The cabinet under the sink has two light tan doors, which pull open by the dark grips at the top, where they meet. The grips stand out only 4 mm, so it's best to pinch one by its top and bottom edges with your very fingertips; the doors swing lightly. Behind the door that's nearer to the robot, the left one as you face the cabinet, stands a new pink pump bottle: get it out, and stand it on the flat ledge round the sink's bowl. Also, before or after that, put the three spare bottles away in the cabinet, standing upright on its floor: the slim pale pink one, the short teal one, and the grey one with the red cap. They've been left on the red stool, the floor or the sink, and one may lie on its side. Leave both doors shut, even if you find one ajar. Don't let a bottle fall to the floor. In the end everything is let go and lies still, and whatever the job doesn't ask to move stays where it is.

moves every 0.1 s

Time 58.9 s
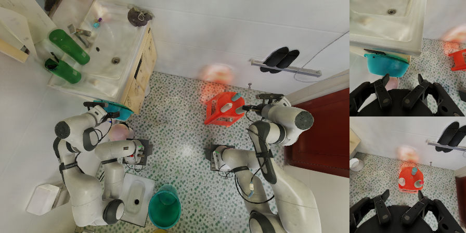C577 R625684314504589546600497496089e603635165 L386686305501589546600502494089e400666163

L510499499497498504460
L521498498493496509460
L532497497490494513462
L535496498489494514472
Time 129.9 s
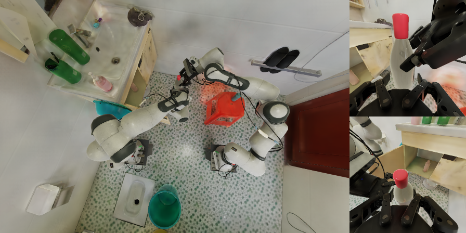C577 R501701369428566480474500597059e634656297 L502715372490537592600503509081e432617258

L500500500500501500460
L500499500500500500460
L500499500500500500460
L500499500500500500460
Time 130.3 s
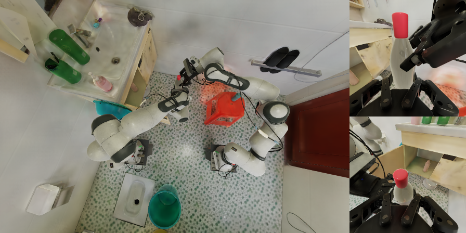C577 R501701370428566481474500597059e634656297 L502715372491537592600503509064e433617258

L500499500500500500460
L500499500500500500460
hold
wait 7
R499501500500500500522
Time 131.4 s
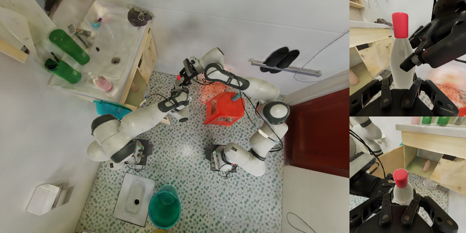C577 R501701369428566480474500597059e634656297 L502715372490538592600503509064e433617257

R499501500500500500522
R499501500500500500522
R501500502500500500514
R502499503500500500505 L498502500
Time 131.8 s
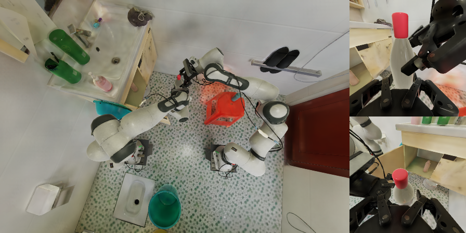C577 R501701369428566480474500597080e633656297 L502715372491537592600503509064e432617257

R501499500 L499501500
hold
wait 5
R511490503 L490501496
R522480506 L479501493
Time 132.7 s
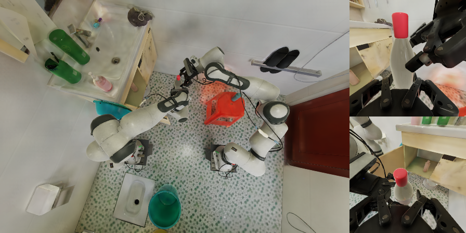C577 R502700370428566480474500596081e634656297 L501715372491537592600503509064e432617257

R524480505 L478499493
R523483503 L477499495499497500490
R522485503500501499500 L475502495499494500490
R522485504 L477504495499494500490
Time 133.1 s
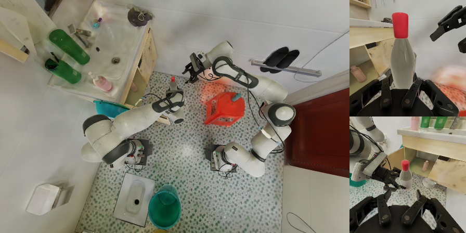C577 R513692373428566481474500597081e639654293 L490716370486538591599503514064e426614257

R527492500500502499500 L476505497499490499490
R528500498 L472507500498485498490
R535505496500503499500 L466512500497481499490
R536506495500504499500 L469513501496481498490
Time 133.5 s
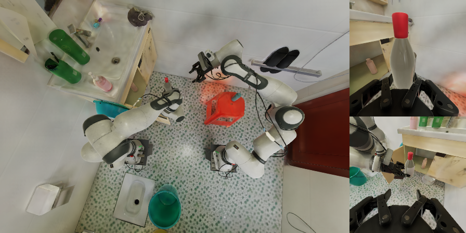C577 R526691372428567483477501597081e646652288 L478720369468541585594500535064e427614257

R532508493500504499500 L469514501497480499490
R532509495501505499500 L469516500497480499490
R534508496501504499500 L471519499498481500490
R534509495501504499500 L472521499498481500490
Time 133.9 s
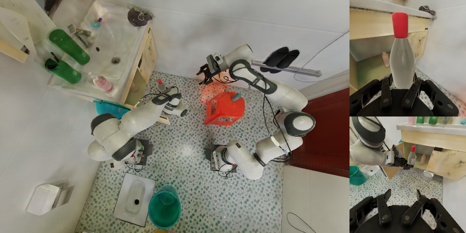C577 R540695371428568487483501599081e656651279 L464727369447545572580500560064e434618260

R533509495500504499500 L474523499499481500490
R532509495500504499500 L476524497499482500490
R533508495501504499500 L478525496500483501490
R533509495501504499500 L477527496500483502490
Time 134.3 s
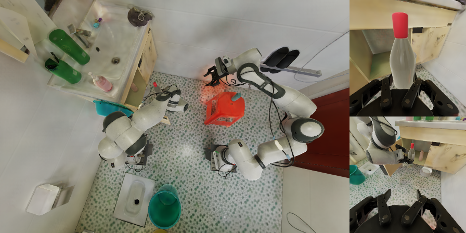C577 R554698369428569491489501599081e663652271 L453737367430544556563501578064e442625264

R533509495500504499500e518506480 L479528497500483502490
R533509495500504499500e517506481 L480529496500484501490
R533508495500504499500 L480527496500484501490
R533508495500504498500 L480527496500483502490
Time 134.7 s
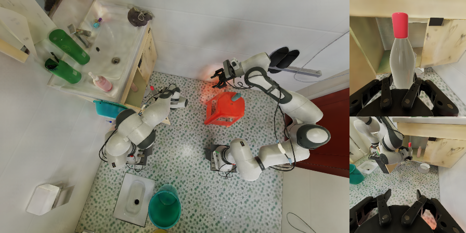C577 R569702368428570495495501600081e670653263 L444748366418542538543501590064e450635270

R533508495500504498500 L480528496500483502490
R533509495500504498500 L481529496500484502490
R533510495500503499500 L480527495500484501490
R533510495500503499500 L479526496500484501490
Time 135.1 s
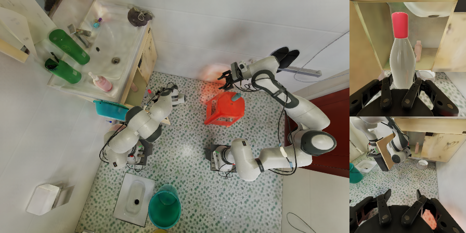C577 R581704366430571499500501600081e673653256 L436758364411540521523501597064e455645277

R533509496500504499500 L477524496500486501490
R533509495501504498500 L475523496500488502490
R533509495501504499500 L473520495500489501490
R533509495500504499500 L472518496500490501490
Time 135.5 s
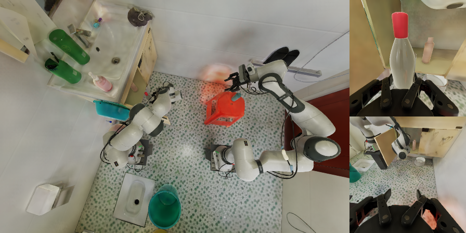C577 R597708365431572504506501600081e677654247 L424768362407538503504501600063e456654284

R533510495500503499500 L470515496500491500490
R533509495500503498500 L469513496500493500490
R533509496500504499500 L468511496500495500490
R534509496500504499500 L466510496500496500490
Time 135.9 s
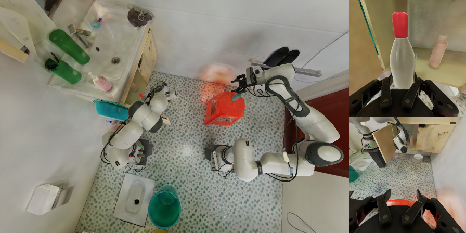C577 R609711363432573507511501599081e679655241 L412773361407537495495501600064e454656289

R534510496500504499500 L466508496500497500490e499502502
R533509496500503499500 L465506497500498500490e500501501
R533509496500503498500 L466505496
R533509496500504498500 L466504495
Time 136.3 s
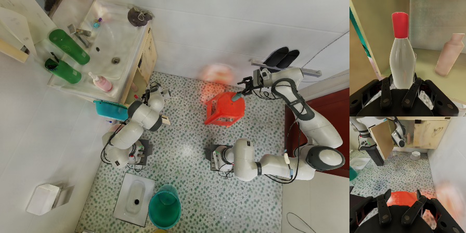C577 R623715362433574510516501599081e680656235 L398776359407537492491501600064e453656290

R534509496500504499500 L465502497
R534509496500504499500e504508490 L464501497
R534509497499503499500 L465501497
R532509497499503499500 L465502496
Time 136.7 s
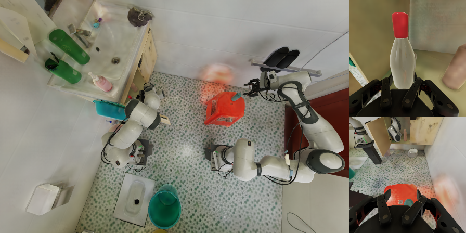C577 R639719360435575514522501597081e681659230 L381777358407537492491501600063e450655292

R533509496500504499509 L465502497e500502502
R534510496500504498509 L465501497e501504502
R532515496500504498507 L472506498
R528519498500503499500 L481511497
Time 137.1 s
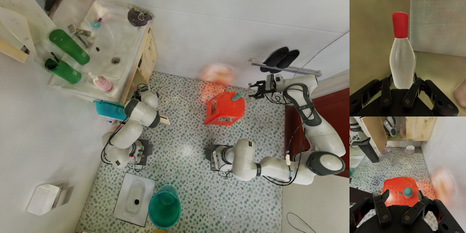C577 R653723358438576518528501596090e682660227 L369778356408537492491501600063e449656294

R519527500500502499500 L491513500
R513531501500502499500 L496512501
R505521502 L500507502
R500517503 L500503501e507508498
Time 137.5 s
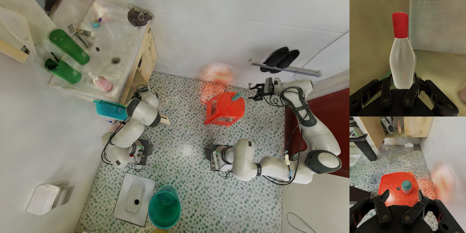C577 R657733358438577519530501595090e683664228 L367782357407537492492501600063e450659295

R498517502 Le507506496
R497522503
R497515503
R498510501
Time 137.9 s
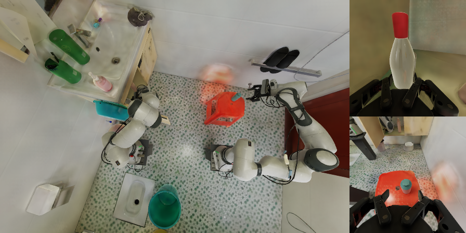C577 R656740359438577519530501595090e684666229 L367782357407537492492501600063e452661294

R498509501
R498510501
R498509502 Le506504496
R499507501 Le507505496
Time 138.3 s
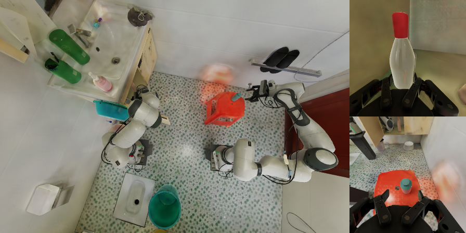C577 R655743359439577519530501595090e684667229 L367782357408537492491501600063e452661294

R498508501
R498508501
R498506501
R500503501
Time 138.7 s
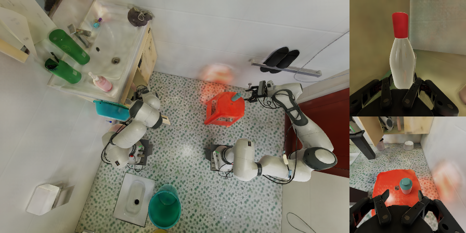C577 R654745359439577519530501595090e684668230 L367782357407537492491501600063e453662294

hold
hold
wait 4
R491510504 L500500499500499500520
R484519507 L500500499500499500520
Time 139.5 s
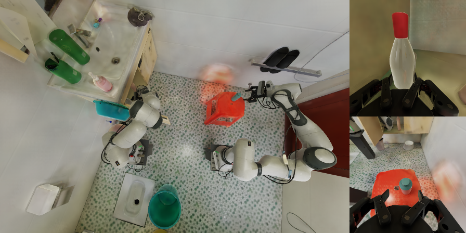C577 R653748360439577519530500595090e684669231 L367782357408537491491501600067e453662293

R480524509 L500500500500500500520
R484521507 L500500501500500500513
R488516504
R489514503
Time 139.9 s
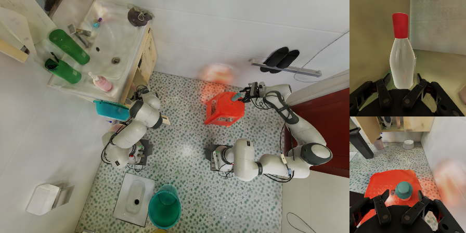C577 R646756363439577519530500595090e685672234 L367782357408537491491501600083e453662293

R494508503500501500460 Le503503498
R499502501500501500460 Le503503498
R501499499500501500460
R500499499500500500460
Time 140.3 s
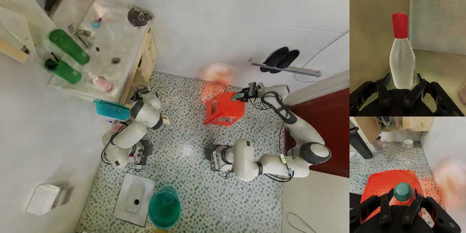C577 R645757363439577520531500595066e685673235 L367782357408537491491501600083e454662293

R500499499500500500460
R501499500500500500460
R501499500500500500460
R500500500500500500460
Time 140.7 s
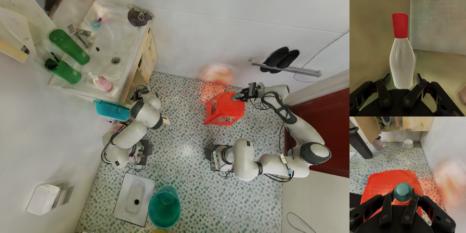C577 R645757363439577520531500595051e685672235 L367782357408537491491501600083e454662293

R500500500500500500460
hold
R500500500
R500500500
hold
R502490499
R504481498
R506475497 L511496501
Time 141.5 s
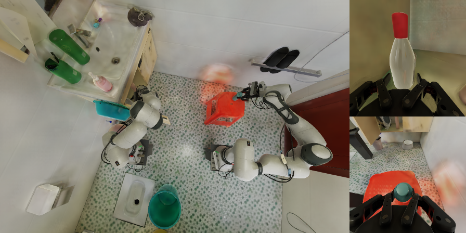C577 R646754363439577520531500595051e685672234 L367782357408537491491501600083e454663293

R506477496 L522491502
R502488498 L532486501
R500496499 L532486500
L530489501
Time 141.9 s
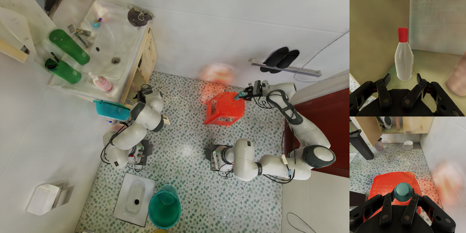C577 R647748362439577519531500595051e684669232 L379778358408537492491501600083e456659289

L530490502
L532491502
L532492501
L532495501
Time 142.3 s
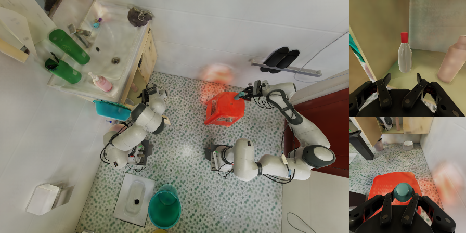C577 R647748362439577520531500595051e684669232 L390775359408537492491501600083e457658286

L532495502
L532495502
L532495502
L531496502
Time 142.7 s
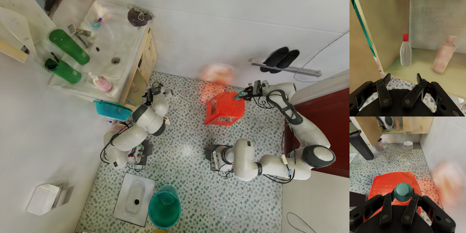C577 R647748362439577520531500595051e684669232 L405773360408538492491501600083e459659284

L531496503
L518497502
L516497502
L516498502
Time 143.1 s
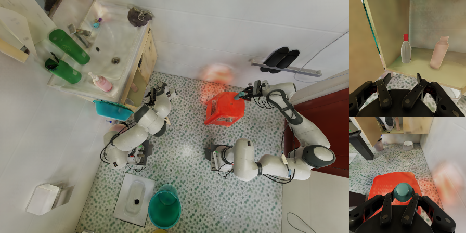C577 R647748362439577520531500595051e684669232 L413772361408537492491501600083e460660283

L520497502
L512497500
L508499500
L508498501
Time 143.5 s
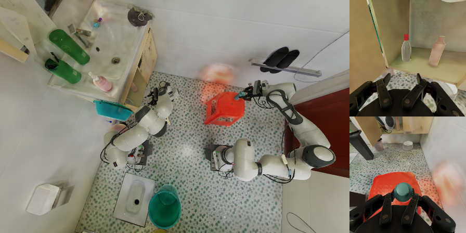C577 R647748362439577520531500595051e684669232 L419771361408537492491501600083e461662283

L510498502
L508498501
L507499501
L507498500
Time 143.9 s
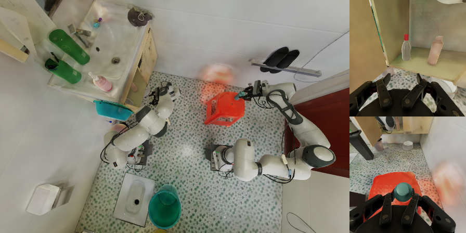C577 R647748362439577520531500595051e684669232 L423771362408537492491501600083e461663283

L507498501
L505499500
L502499500
hold
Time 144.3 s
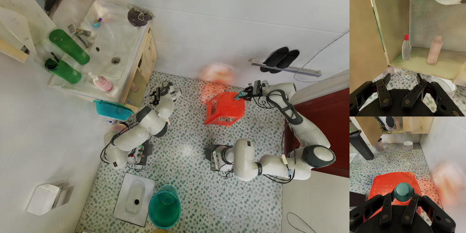C577 R647748362439577520531500595051e684669233 L425770362408537491491501600083e462663282

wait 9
R487496501500499500490 L510491501500506500500
R474492501500497500490 L520482501500512500500
R466490502500497500490 L528475499501516500500
R472491501500498500490 L526475497501516500500
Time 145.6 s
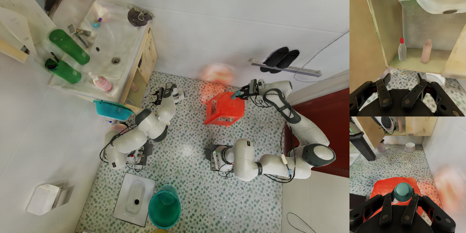C577 R638746363438576518527500596051e684668234 L432764362407537504505501600083e463657277

R482494500 L516484501500512500500
R480493499500498500490 L517483501500511500506
R476492500 L521480502500513500506
R477492500499498499490 L521481500500512500505
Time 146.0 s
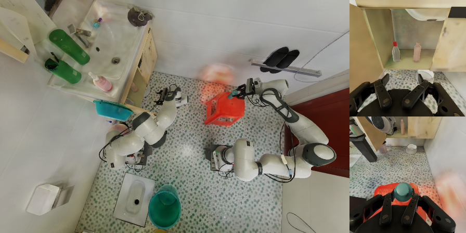C577 R629743363437576516525500597051e684667236 L441757363410537522523500597090e462650269

R479493501500498499490 L519480497500512500500
R478493500500498500490 L520481502500514500500
R478493500 L519483501500512500500
R477493501500498500490 L520480496500512500500
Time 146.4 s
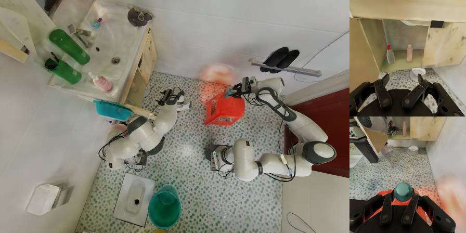C577 R620740364436576514522500598051e683665239 L451748362415537538541500591089e460642261

R477492500500497499490 L521481499500514500500
R479493500 L519483499500512500500
R479493501499499499490 L518481496500511500500
R478493500500498500490 L522482500500514501500
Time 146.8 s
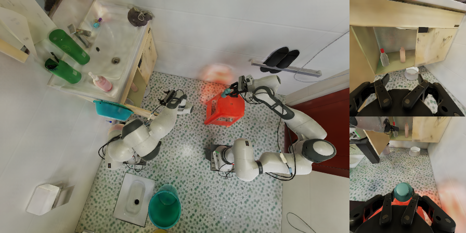C577 R611737365437576512519500598051e682663242 L459741362422537551555501583089e457636256

R478493499 L520483498500513500500
R478493501500499500490 L519481495500512500500
R478492501500498499490 L521481498500513500500
R478493500 L520483497500512500500
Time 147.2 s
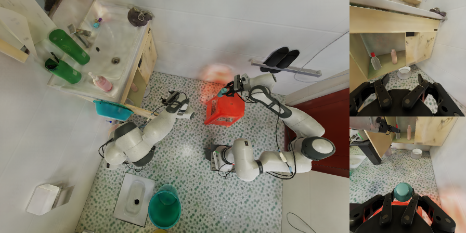C577 R600734365436576510515500599051e680662246 L470732360436537567572500569089e450628251

R478493502499498499490 L519482494500511500500
R478493501 L522482497500514500500
R479493500500498500490 L520484496500512500500
R478493501500498500490e497500510 L517483494500512500500
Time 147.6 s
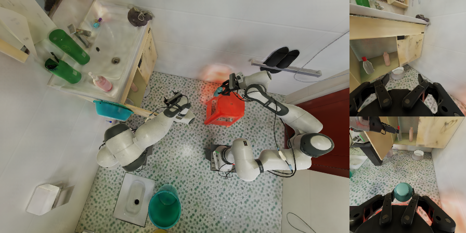C577 R591731365436576508512500599051e678660251 L479725358449537577583500555089e443622248

R478493500500498500490 L522482496500514501500
R479493500 L521484495500512500500
R478493501500498499490 L518483493499511500500
R478493502500498499490 L522483495499513501500
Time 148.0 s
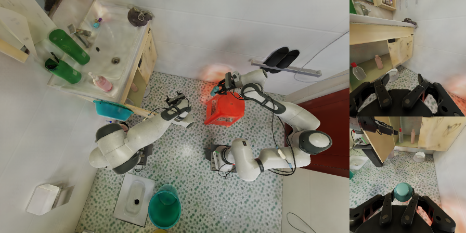C577 R582728365435576506509500600051e677660255 L489718356464537585592500539089e436617247

R480494501 L521484493500512500500
R478494502500498499490 L518483493500511500500
R478492501500498500490 L522484494500514501500
R479492501 L520485494500512500500
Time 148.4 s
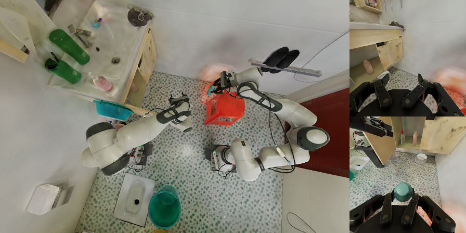C577 R573726366435576504506500600051e674659260 L498712354478537590597500523089e429614247

R476492502500498500490 L517485494500511500500
R473492501500497500490 L520486494499512501500
R466489501500497500490 L515490494499509500500
R466489503500497499490 L501497499
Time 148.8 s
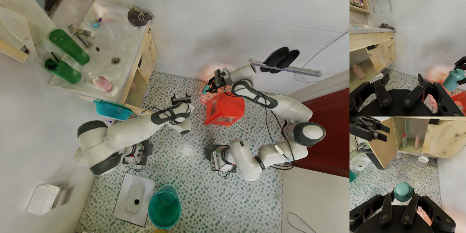C577 R560722366435576501501500600051e670658267 L505705351492537592600500509089e422611249

R468489503500497499490 L497504501
R468490502499497499490 L501503500
R468490502499497500490
R468490502500497500490
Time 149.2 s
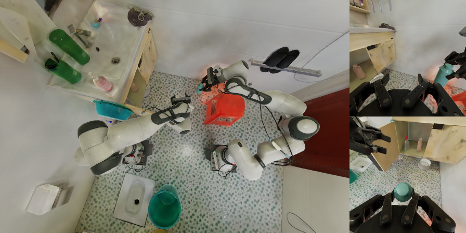C577 R546717367435576498496500600051e663656275 L505706351492537592600500509089e422611249

R468489502500497500490
R468490502500497499490
R467489503500497499490
R468490503499497499490
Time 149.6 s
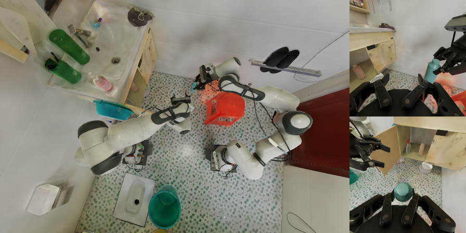C577 R532713368435576495492500600051e655655283 L505706351492537592600500509089e422611249

R468490502499497499490
R468491502500497499490
R468490503500497500490
R469491503500497500490
